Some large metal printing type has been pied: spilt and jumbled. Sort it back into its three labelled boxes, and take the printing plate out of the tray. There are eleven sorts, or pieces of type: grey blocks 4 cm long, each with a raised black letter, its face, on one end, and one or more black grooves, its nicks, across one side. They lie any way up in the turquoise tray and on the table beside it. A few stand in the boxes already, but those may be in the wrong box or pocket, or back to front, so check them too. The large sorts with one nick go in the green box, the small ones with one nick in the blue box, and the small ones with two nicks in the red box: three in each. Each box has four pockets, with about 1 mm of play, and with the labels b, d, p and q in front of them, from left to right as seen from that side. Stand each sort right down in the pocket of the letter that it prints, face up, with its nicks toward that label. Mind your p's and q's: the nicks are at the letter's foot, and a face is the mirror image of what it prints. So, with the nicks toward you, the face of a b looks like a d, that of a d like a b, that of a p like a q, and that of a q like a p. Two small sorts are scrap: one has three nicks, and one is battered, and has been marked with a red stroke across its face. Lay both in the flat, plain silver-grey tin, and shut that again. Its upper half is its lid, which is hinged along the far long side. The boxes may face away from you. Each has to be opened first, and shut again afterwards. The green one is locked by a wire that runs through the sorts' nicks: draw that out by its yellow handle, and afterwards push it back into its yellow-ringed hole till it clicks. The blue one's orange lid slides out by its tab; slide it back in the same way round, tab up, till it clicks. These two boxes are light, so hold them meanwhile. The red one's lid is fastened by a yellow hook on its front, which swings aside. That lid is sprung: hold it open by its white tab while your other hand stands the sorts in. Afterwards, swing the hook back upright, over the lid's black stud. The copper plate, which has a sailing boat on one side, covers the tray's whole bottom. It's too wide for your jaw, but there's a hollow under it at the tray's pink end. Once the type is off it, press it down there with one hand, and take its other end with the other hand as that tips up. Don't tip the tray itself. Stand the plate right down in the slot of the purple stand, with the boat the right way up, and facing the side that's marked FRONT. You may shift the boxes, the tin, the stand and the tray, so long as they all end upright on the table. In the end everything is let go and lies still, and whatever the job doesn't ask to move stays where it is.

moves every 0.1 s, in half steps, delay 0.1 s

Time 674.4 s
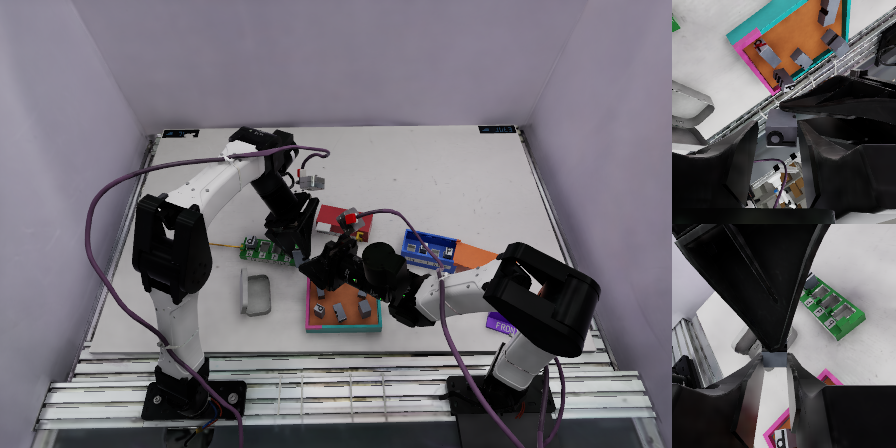C555 R477685354417516554554550568020 L477684359544586474582450473039

L502494502502498500461
L500502502500498500461
L500504502498500500473
L504502499498500498475
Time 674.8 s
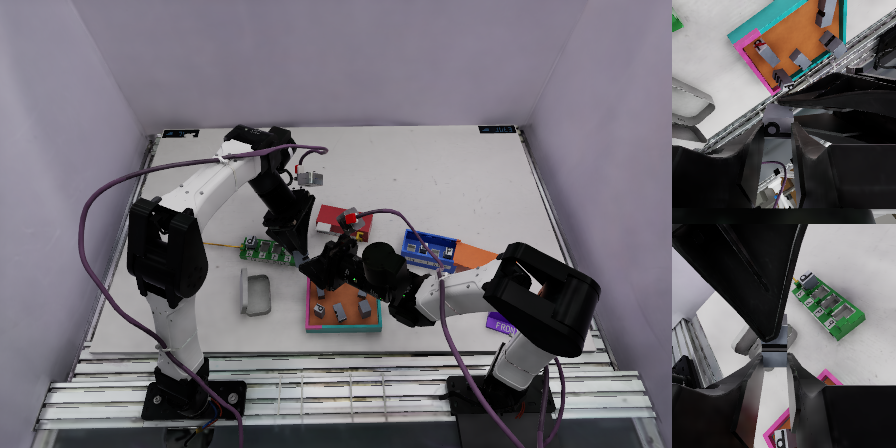C555 R477685354417516554554550568020 L476682359544587476582451473026

L504502499498500498475
L504502499498500498475
L504502499
L504502499
L504502499
hold
R500500500500500500517 L504502499
R500500500500500500517
R500500500500500500516
L498504500
